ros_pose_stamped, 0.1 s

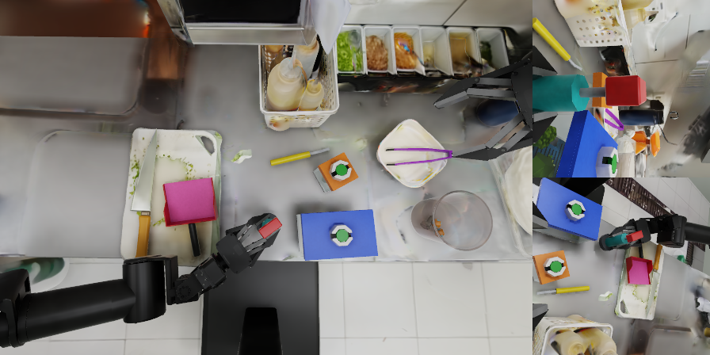R 416 -274 346, -17 69 -71, 97 24 0, 69. L 267 -19 105, 59 -79 -15, -80 -60 -1, 30. Camera 293 -6 707, 14 -1 -99, 0 -100 1
right_pose: {position: {x: 0.4157, y: -0.2737, z: 0.3463}, orientation: {x: -0.570, y: -0.727, z: -0.236, w: 0.302}}
right_gripper: {position: 0.0693}
left_pose: {position: {x: 0.2672, y: -0.0189, z: 0.1046}, orientation: {x: 0.677, y: -0.344, z: 0.584, w: 0.287}}
left_gripper: {position: 0.0300}

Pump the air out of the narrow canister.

right_pose: {position: {x: 0.4157, y: -0.2737, z: 0.3462}, orientation: {x: -0.569, y: -0.727, z: -0.237, w: 0.302}}
right_gripper: {position: 0.0697}
left_pose: {position: {x: 0.2690, y: -0.0201, z: 0.0974}, orientation: {x: 0.679, y: -0.336, z: 0.588, w: 0.286}}
left_gripper: {position: 0.0186}
